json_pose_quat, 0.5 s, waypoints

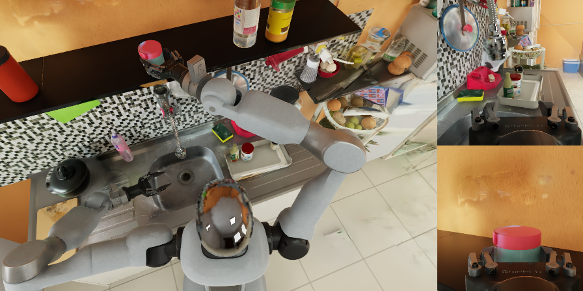R 506 204 732, 71 70 -3, 70 -71 0, 68. L 320 242 209, 46 -86 -21, -88 -47 0, 66. Camera -177 11 1243, 54 -1 -84, -5 -100 -2
{"right": {"position": [0.506, 0.204, 0.732], "rotation": [0.264, -0.664, -0.273, -0.644], "gripper": 0.068}, "left": {"position": [0.320, 0.242, 0.209], "rotation": [0.325, 0.667, -0.400, 0.538], "gripper": 0.066}}

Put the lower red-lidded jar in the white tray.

{"right": {"position": [0.507, 0.204, 0.746], "rotation": [0.264, -0.661, -0.275, -0.646], "gripper": 0.052}, "left": {"position": [0.321, 0.241, 0.208], "rotation": [0.324, 0.666, -0.395, 0.544]}}
